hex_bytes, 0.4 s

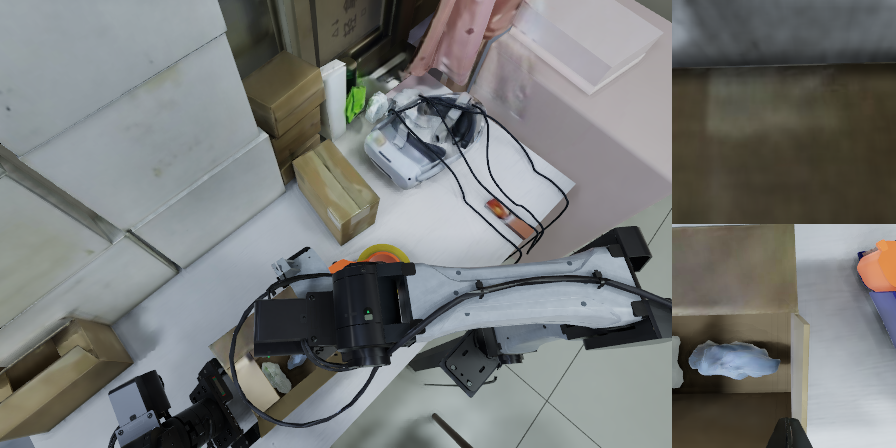R -20 560 98, -19 96 21, 79 2 61, 0. L -144 694 -1, 56 70 44, -62 0 79, 95. Camera 750, 0 91 41, 100 0 0

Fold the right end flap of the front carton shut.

79989096C7ED7F1810FFF8008008008008008001A5
